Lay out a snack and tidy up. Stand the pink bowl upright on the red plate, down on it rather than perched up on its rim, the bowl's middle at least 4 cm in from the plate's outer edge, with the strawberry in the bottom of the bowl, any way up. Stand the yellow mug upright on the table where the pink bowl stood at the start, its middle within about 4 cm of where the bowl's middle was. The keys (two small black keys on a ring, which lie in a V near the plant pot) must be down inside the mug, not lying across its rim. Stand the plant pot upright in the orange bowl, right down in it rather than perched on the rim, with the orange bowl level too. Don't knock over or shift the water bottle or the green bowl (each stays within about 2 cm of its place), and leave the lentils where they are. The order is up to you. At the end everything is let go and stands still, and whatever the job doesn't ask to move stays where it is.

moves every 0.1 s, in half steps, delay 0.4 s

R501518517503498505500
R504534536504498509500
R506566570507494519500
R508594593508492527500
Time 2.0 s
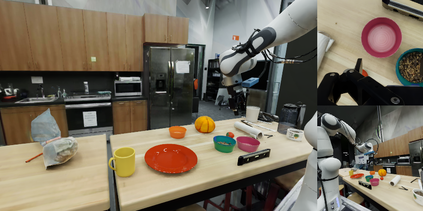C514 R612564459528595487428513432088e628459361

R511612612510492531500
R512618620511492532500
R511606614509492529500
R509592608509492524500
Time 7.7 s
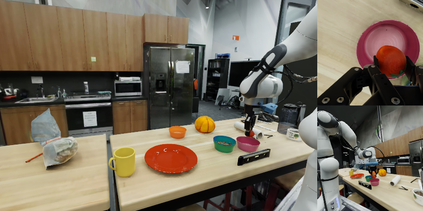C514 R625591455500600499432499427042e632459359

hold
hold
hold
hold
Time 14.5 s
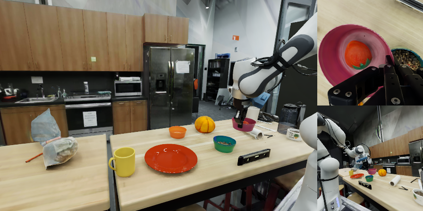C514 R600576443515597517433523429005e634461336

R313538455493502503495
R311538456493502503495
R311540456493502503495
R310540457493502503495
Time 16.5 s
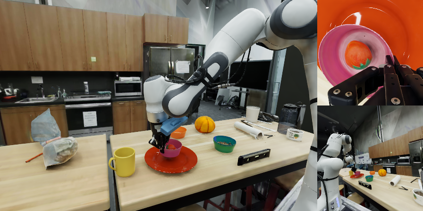C514 R504596417513598514432519429005e593471378

R504496505
R504498505
R504498503
hold
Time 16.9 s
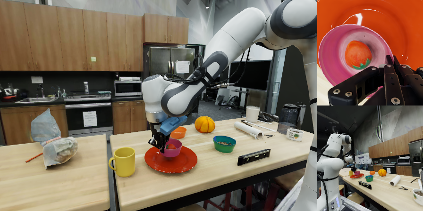C514 R504595416514598514433520429005e593471378

hold
hold
hold
hold
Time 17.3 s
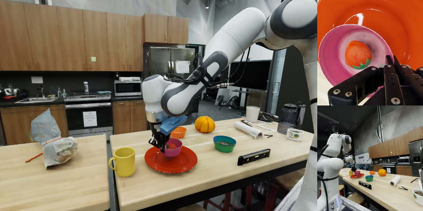C514 R504595416515598514433520429005e593471378

hold
R504502498
R504502498
R504502498
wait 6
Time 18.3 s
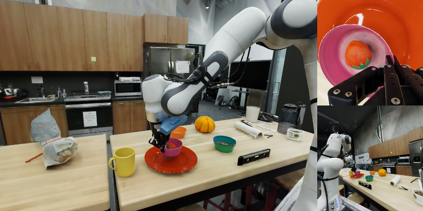C514 R504595416515598514433521429005e593470378

R500520496
R500540491
R500550491
R495556494
R491552495
R488544499
R487538500
R487534500
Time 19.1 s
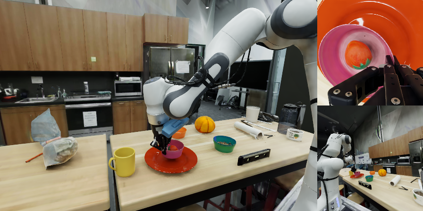C514 R506598415516598515434522428005e593471378

R484528499
R484524499
R484518499499500503525
R484516499499500503525
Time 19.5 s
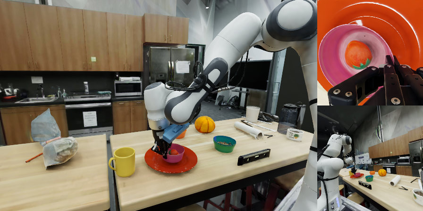C514 R507603415516598515434522428005e591472379

R485516501499500503523
R487514500499502503514
R486486498499502503505
R482456495
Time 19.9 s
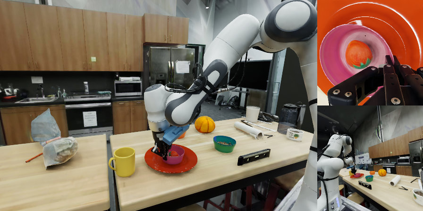C514 R507604415516598515434522428015e590473380

R474406488497500504500
R474364477494500505500
R466334470489500505500
R461320468486498507500
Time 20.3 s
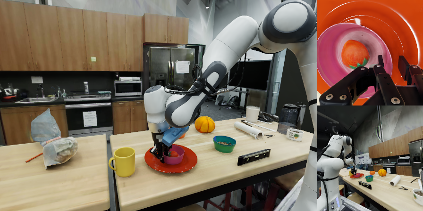C514 R505605415514598515433520428030e590472380

R434340472486498507505
R409368476483496506505
R383430482483496506506
R362484488478496506500
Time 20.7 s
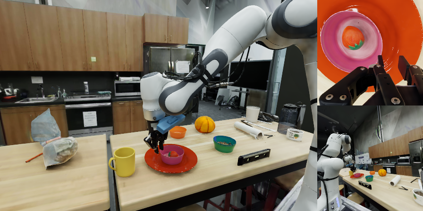C514 R499590413510599513431516429030e593470376

R379544491478496504500
R400584494478498504500
R439586498481498502500
R462570500486500502500
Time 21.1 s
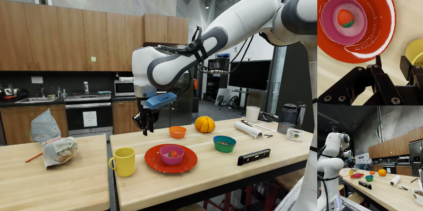C514 R483569411503599510431509428037e592471375

R478534499492498502500
R486506498
R490488498
R492484497
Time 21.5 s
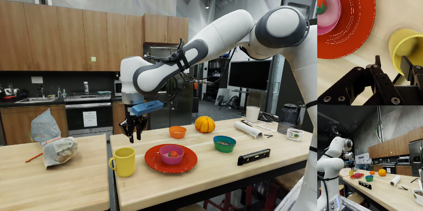C514 R473581410501600502431502428037e583478382

R495486498
R498490496
R501494497
R505498496
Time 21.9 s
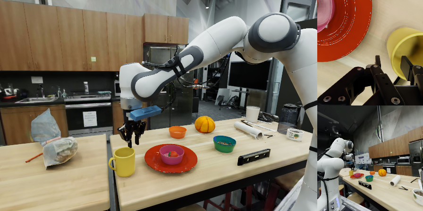C514 R471584410501600500431501428037e581481384

R505498496
R506498495
R505498496
hold
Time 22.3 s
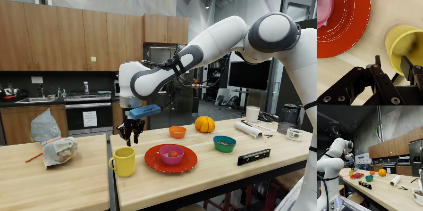C514 R470583411500600501432500427037e581481384

hold
hold
hold
R496522497
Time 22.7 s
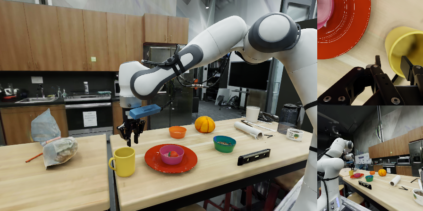C514 R470583410501600499432500427037e580481384

R491544495
R492564497
R493580499
R493574503
R494564507504502505500
R494542507506502504463
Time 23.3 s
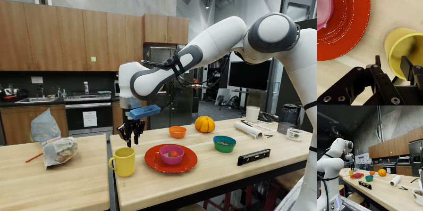C514 R471585409501600499432500427037e580481384

R495526509506502504463
R494514507507502506465
R494512507507502506475
R495512509507502506485
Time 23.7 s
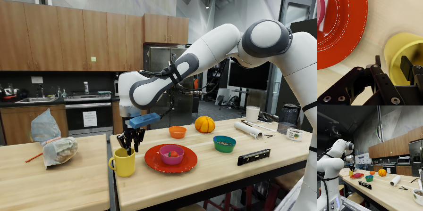C514 R471594408502600496432499427034e577484386

R501514506507502501490
R504516505507502501491
R504516505504500500491
R507486506
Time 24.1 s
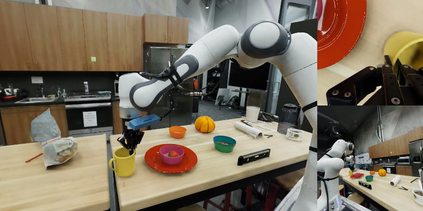C514 R469594409501600496432498427009e577485386

R510458507
R535414514
R564370523
R609360535
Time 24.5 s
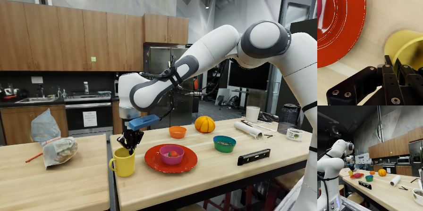C514 R469594409501600498432499427009e578484386

R647368539
R677404543
R693436544
R698460542
R694470541
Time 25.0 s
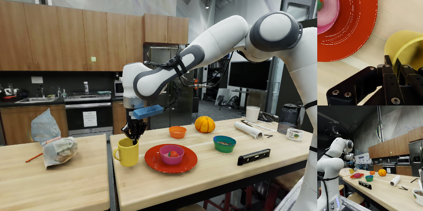C514 R478580415500600499431499427009e586477382

R689472544503500505491
R684472544505500506491
R682470545505498506491
R680470544505498506491
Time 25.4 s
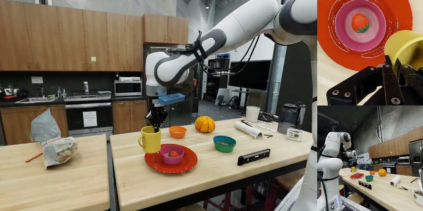C514 R501574422503600498431500427009e600467375

R675470544503498507491
R673470545504498509491
R670472546504498509491
R668472547506498508491
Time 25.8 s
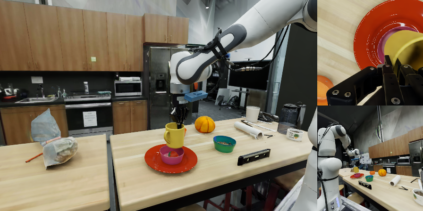C514 R532572432504600497431501427009e613461363

R666472548505498506491
R664472549505498506491
R665472551504496505491
R669472553506496504491
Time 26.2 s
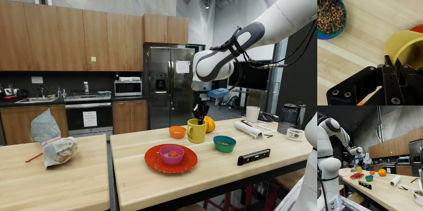C514 R559570440503600497431500428009e622459354

R669472553505496502491
R670472553504496500491
R669472553
R669472553
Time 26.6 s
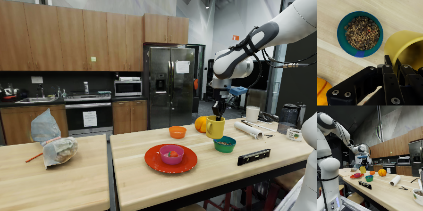C514 R584569448500600497430498428009e628459349

R661476555
R652478557
R616510549
R582544543
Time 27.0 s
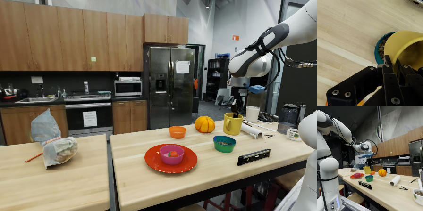C514 R610568456500600498430498428009e631459348

R543574535
R519594531
R507604523
R502606519
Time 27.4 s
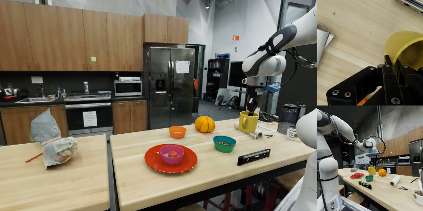C514 R630569460499600499430498428009e632459351

R501592515
R499578516
R499552516
R496534515504498505491
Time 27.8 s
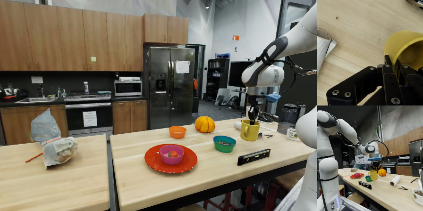C514 R632584462501600498431499428009e631459361

R496520515506498504491
R496522511
R496522511
R495522509
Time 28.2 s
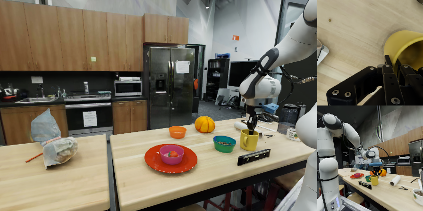C514 R633595462501600497431499427009e629460368

R495522509504498503525
R495522509504498503525
R495522509503500501524
R497516508503500501515
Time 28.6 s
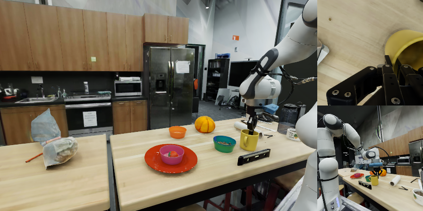C514 R633595462501600498431499427009e629460369

R497506508503500501506
R498498505
R500494504
R501494502
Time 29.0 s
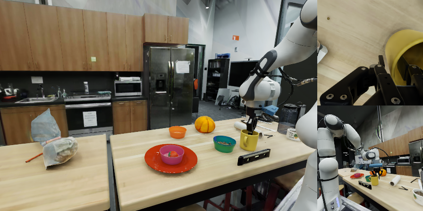C514 R632598463501600498431499427033e628461371

R501494502
R501494502
R500494500
R500494500
